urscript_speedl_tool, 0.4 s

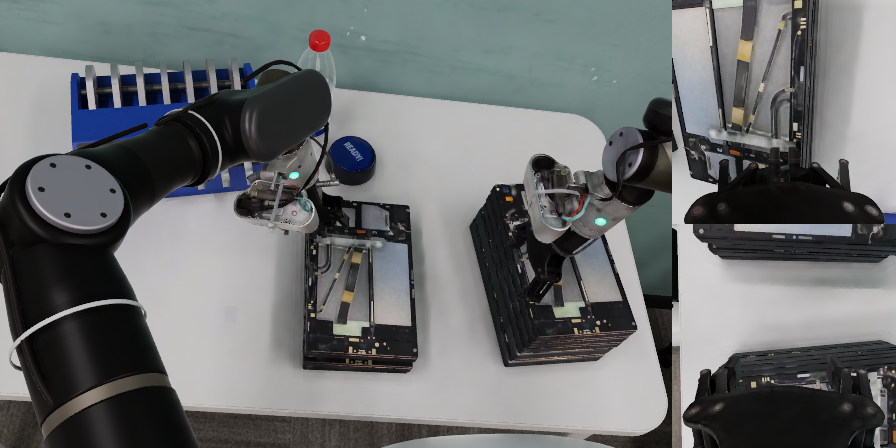R 355 775 436, -20 98 1, -3 -1 100, 70. L 87 828 504, 30 95 -1, -95 30 0, 7. Camera 932, 11 84 53, 99 -13 0

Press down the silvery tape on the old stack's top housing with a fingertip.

speedl(in_tool([0.135, -0.015, 0.027, 0.00, -0.01, 0.10]), a=5) # right
rq_move(0) # right
speedl(in_tool([0.005, -0.082, 0.048, -0.25, -0.01, 0.00]), a=5) # left
rq_move(255) # left
